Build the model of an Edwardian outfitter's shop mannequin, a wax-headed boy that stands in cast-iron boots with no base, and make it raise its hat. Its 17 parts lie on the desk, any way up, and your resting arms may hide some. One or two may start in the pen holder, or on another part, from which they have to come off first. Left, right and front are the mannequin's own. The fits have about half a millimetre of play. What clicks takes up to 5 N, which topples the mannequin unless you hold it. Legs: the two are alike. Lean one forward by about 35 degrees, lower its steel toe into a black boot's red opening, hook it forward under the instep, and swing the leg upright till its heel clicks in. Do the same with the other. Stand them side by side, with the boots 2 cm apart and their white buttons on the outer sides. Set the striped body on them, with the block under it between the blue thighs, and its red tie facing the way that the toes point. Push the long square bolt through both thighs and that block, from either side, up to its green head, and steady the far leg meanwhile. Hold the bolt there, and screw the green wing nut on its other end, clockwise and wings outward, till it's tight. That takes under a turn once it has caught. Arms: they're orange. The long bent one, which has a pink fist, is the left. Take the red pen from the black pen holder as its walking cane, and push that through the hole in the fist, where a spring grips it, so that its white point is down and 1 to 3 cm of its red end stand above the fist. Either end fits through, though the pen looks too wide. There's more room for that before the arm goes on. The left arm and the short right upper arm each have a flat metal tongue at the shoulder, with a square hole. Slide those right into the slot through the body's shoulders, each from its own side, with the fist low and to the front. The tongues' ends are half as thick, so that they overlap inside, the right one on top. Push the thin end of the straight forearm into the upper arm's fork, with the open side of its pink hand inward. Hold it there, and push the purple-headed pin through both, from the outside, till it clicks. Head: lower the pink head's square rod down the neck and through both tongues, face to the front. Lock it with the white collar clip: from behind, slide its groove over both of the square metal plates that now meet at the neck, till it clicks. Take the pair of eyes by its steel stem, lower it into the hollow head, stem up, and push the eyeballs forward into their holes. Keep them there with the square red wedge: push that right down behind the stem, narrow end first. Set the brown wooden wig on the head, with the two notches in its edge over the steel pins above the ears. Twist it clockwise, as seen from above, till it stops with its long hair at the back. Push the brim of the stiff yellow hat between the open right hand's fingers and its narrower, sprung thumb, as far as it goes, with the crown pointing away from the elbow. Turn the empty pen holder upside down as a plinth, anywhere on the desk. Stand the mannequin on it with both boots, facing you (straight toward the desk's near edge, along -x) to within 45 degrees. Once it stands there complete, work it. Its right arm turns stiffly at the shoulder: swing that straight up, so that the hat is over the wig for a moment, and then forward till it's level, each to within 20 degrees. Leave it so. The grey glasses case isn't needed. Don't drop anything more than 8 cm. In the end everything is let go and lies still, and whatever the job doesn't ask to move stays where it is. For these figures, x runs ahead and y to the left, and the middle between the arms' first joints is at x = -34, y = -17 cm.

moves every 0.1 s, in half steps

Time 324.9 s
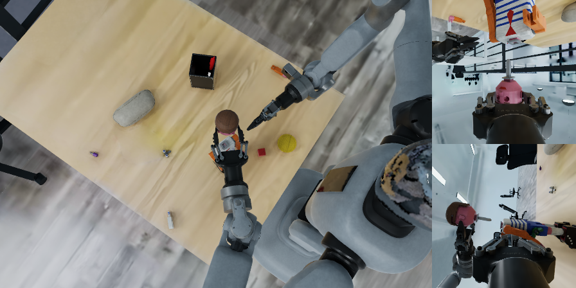C578 R524788324422502437498600506008e622711396 L508758321489511599401499489059e491718165

L497496461515498502490
L497496470513498500490
L494498475508498500490
L493498483506498500490
